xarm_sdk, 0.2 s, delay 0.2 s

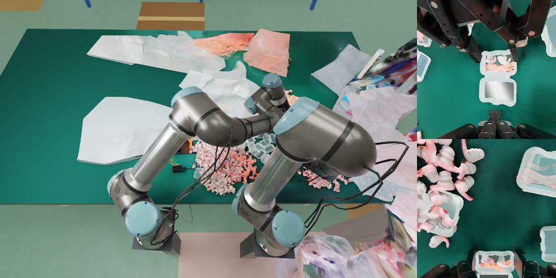R 495 -363 15, 42 -2 -91, 3 100 0, 53. L 585 -362 23, -6 -47 -88, 0 88 -47, 0. Camera -154 31 1078, 49 1 -87, 5 -100 2
right.set_servo_cartesian([495.2, -363.3, 14.5, -179.7, 25.0, 178.5])
right.set_gripper_position(519)
left.set_servo_cartesian([584.5, -362.5, 23.5, -152.0, -3.1, 178.4])
left.set_gripper_position(0)

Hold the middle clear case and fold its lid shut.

right.set_gripper_position(427)
left.set_servo_cartesian([572.2, -362.9, 17.9, -152.1, -3.2, 178.4])
left.set_gripper_position(1)
